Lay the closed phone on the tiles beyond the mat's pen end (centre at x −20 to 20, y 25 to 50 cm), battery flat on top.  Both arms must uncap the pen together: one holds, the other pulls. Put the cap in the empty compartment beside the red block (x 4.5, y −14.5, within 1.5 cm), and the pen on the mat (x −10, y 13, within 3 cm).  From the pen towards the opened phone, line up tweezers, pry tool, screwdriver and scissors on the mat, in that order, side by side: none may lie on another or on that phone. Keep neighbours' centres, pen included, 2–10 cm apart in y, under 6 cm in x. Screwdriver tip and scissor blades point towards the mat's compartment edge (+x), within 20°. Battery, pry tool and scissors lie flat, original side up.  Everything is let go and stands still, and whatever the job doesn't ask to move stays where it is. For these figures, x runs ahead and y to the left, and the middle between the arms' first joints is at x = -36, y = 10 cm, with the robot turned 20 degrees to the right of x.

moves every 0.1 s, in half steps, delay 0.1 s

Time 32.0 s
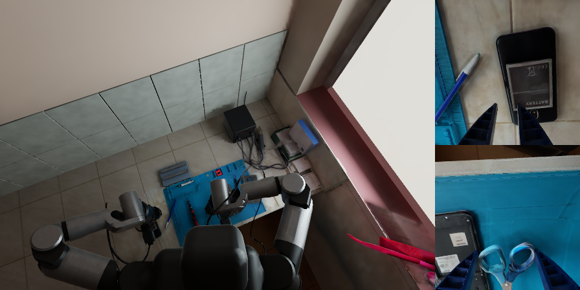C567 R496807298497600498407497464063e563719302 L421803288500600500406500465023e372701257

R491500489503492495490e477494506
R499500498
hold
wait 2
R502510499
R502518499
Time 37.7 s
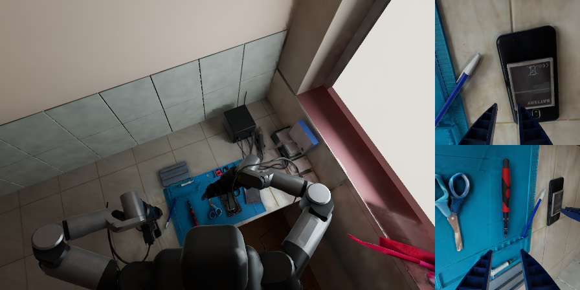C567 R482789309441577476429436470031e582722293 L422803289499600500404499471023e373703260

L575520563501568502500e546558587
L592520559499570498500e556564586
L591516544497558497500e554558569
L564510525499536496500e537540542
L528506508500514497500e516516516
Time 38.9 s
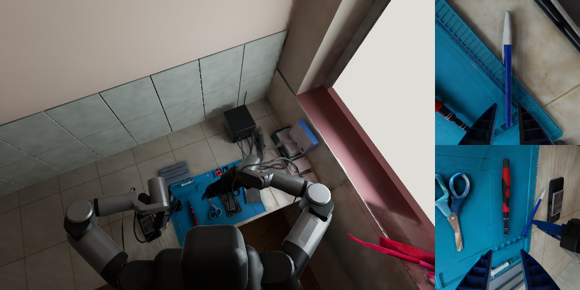C567 R482789309441577476429436470031e582722293 L442808303500600500404500529023e385717279

L499512498
L499512498e505494506
L500512497e506492508
L499508498
L500508500
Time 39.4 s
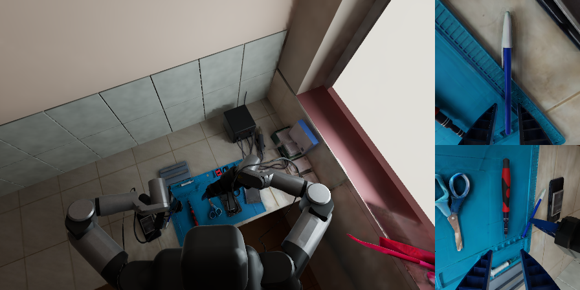C567 R482789309441577476429436470031e582722293 L442811302500600500404500528023e385716279

L500510500
L499512498500502500500
L499512498
L499510498
L500510497
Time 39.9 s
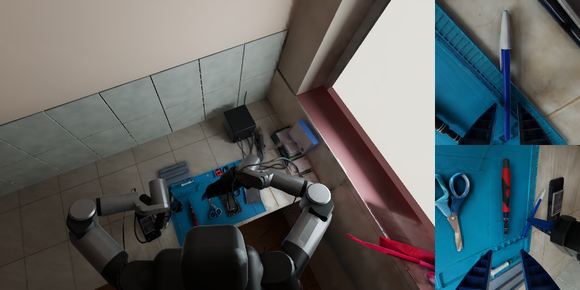C567 R482789309441577476429436470031e582722293 L442813302500600501404500529023e386717279

L500512497
L500512497
L499508498
L500500500
hold
L500498500
hold
L500500500500500500478
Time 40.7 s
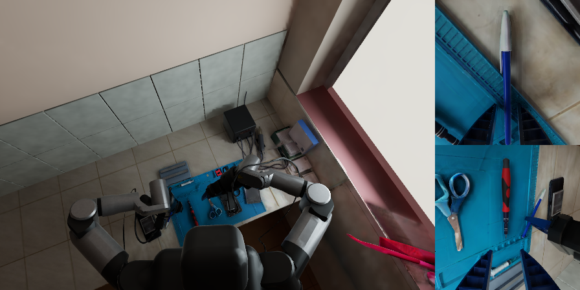C567 R482789309441577476429436470031e582722293 L442814302500600500404500529023e386718280

L500500500500500500478
L497500500501500502490
L494500499501500502491
L494500499500500500491
L496480501
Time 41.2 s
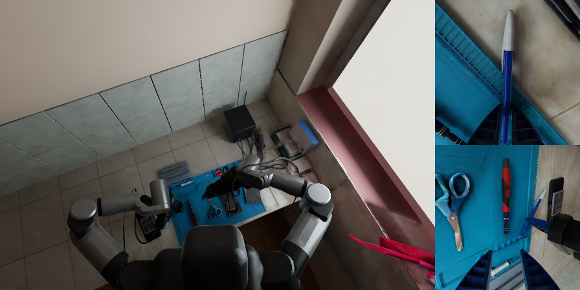C567 R482789309441577476429436470031e582722293 L443814302501600501404501529011e386718280

L496460501
L500500500
hold
hold
hold
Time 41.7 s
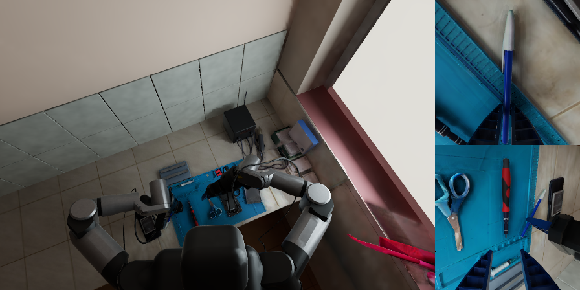C567 R482789309441577476429436470031e582722293 L443814302501600501404501529010e386718279

hold
L500500500500500497514
hold
hold
L500500497500500500492
L500500497500500500491
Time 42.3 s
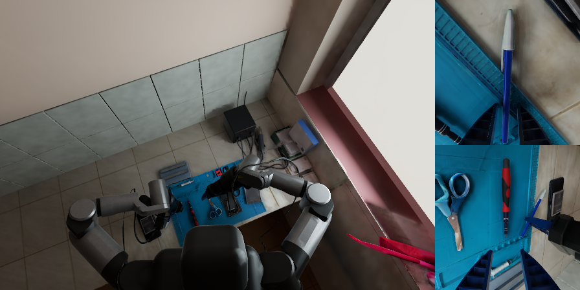C567 R482789309441577476429436470031e582722293 L443814302502600501404502529021e385718279

L500500500500500500495
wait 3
L500496500
L500492500
L499494498
hold
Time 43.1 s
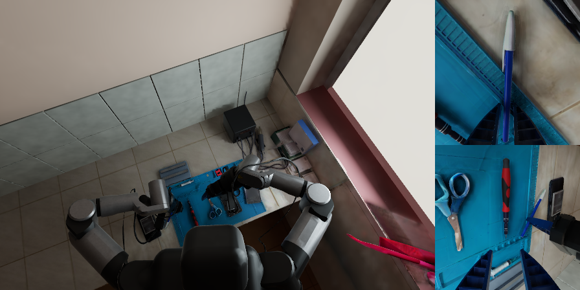C567 R482789309441577476429436470031e582722293 L443813302502600501404502529014e385717279

hold
hold
L500500500500500500486
L500500500500500500486
L500500500500500500495
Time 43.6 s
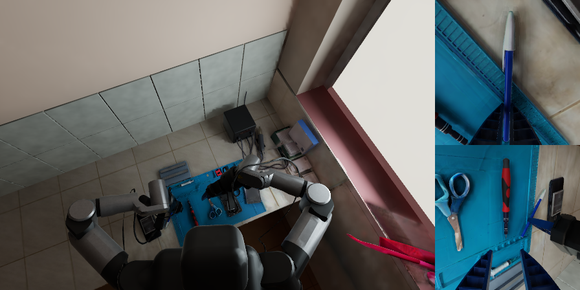C567 R482789309441577476429436470031e582722293 L443813302502600501404502529007e385717279

L500500500500500500495
L500500500500500500495
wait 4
L500480500
L500460500
L525446524501490489495
L550444542502478477495
L536466535503484485495
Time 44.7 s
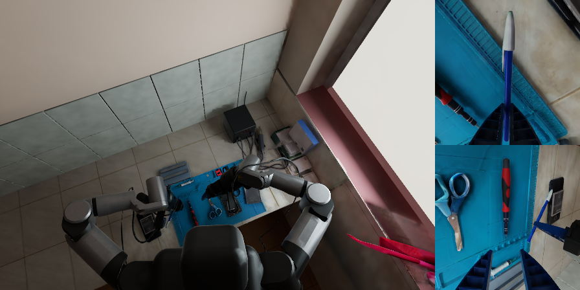C567 R482789309441577476429436470031e582722293 L446805304507600501403507524007e384714278

L510490512502496496495
hold
hold
L515500506501494492495e497506497
L555494522503474472495e492522491
L591482547503452451495e485540481
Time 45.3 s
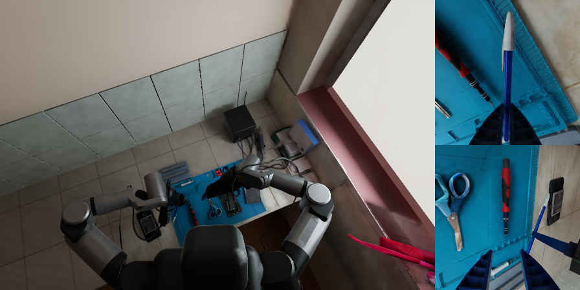C567 R482789309441577476429436470031e582722293 L452802308517599503403516515007e384714277

L603464568503442438495e480552472
L588450578501440435495e480552467
L558446574499446442495e482544468
L528462552499464462495e488528476
L508486522501486486495e494512489
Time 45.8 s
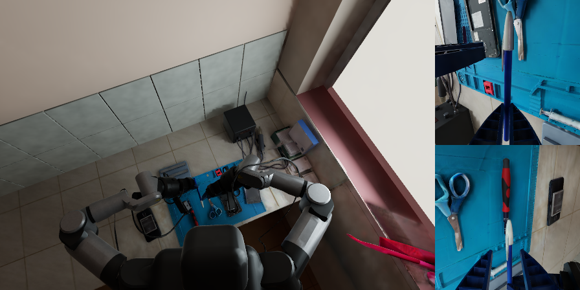C567 R482789309441577476429436470031e582722293 L473791325557579523426562473007e380724272

hold
hold
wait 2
R496504498500500500493
R495510497500500500493
R493512495
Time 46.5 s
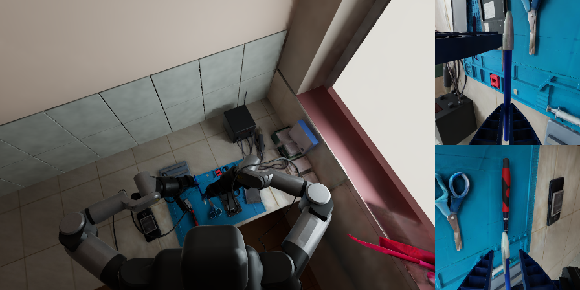C567 R482789309441577476430436469027e582722294 L473790326559577525429564471007e379725270

R493512495
R495510497
R495510497
R495510497
R496508498
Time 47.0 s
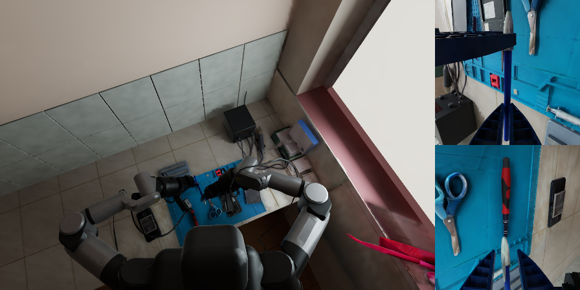C567 R480791309441577476430436469025e581723294 L473790326559577525429564471007e379725270

R499504498
hold
hold
hold
R502502499500500500476
R502502499500500500476
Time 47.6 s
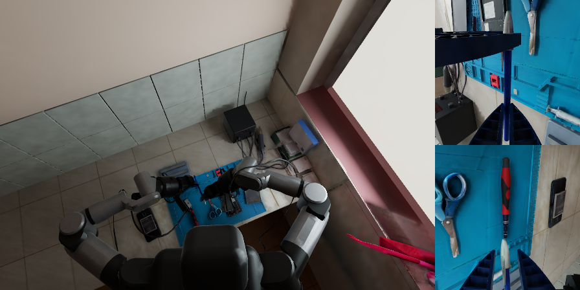C567 R480792308441577476429436470018e580724294 L473790326559577525429564471007e379726270

R500500500500500500489
R500500500500500500492
R500500500500500500492
R500500500500500500492
R509500482
R515500467
R517502460
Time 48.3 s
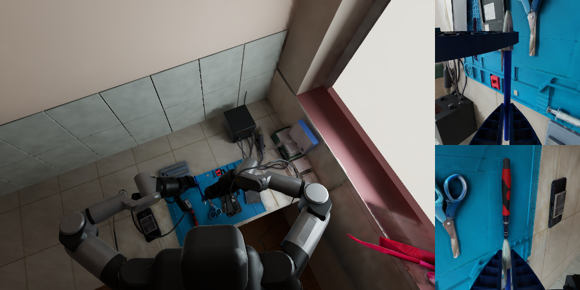C567 R480792308440577477429436469009e581724294 L474790326559577525429564471007e379726270

R514504460 L492502506
R509500477
R509500482
R507500486
R507502489
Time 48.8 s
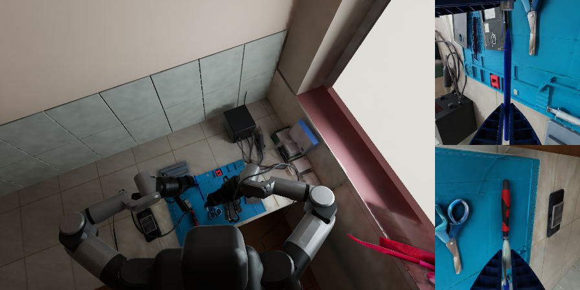C567 R483792300441577476430436469009e586722291 L473790326559577525429564471007e379726270

R507502489
R507502489
R505500491
R504500492
R503500495
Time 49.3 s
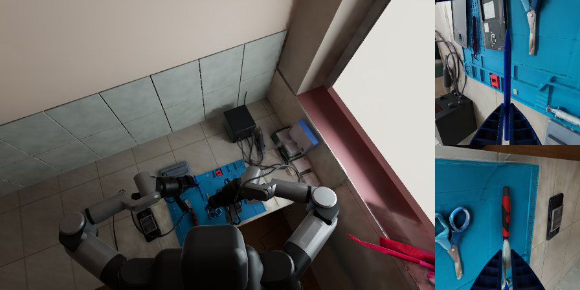C567 R484792298441577476430436469009e587722290 L473790326559577525429564471007e379726270

R503502497
hold
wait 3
R502504509502498499492e497500503
R504514527507494496492e488502510
R509524552516486492492e476502518
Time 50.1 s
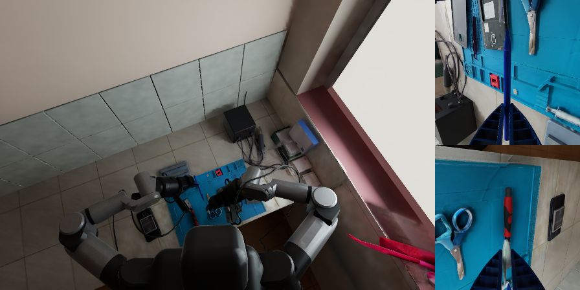C567 R485793299441577476429437468009e586722290 L473790326559577525429564471007e379726270

R514534574525480487492e463502525
R517540593530476483492e453502531
R524542602531470477492e443500534
R531538610531468475492e434496536
R535532611528466471492e430494534
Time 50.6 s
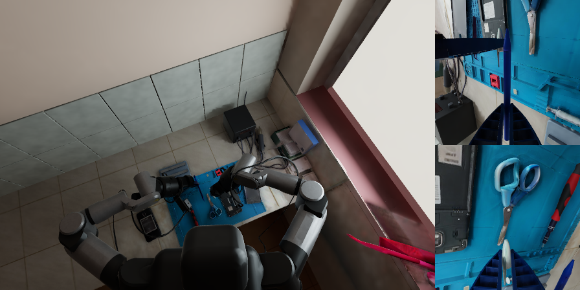C567 R490802317456588484431456442009e578722296 L473790326559577525429564471007e379726270

R541524606526464468492e427492531
R540512599523466468492e428488526
R541502588519470469492e433486522
R540494573516474472492e440486516
R534490557511478475492e449488511
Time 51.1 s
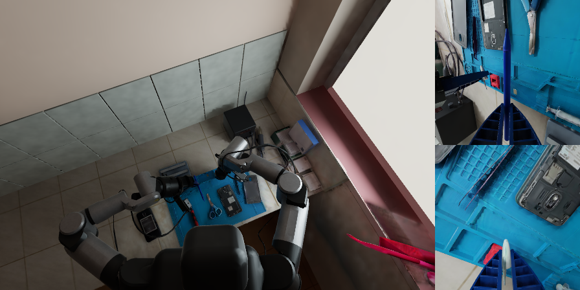C567 R502807344488599497449491415009e559720303 L473790326559577525429564471007e379726270

R524488542506482482492e459490507
R512490524504490489492e475494505
R503494510e491496502
hold
hold
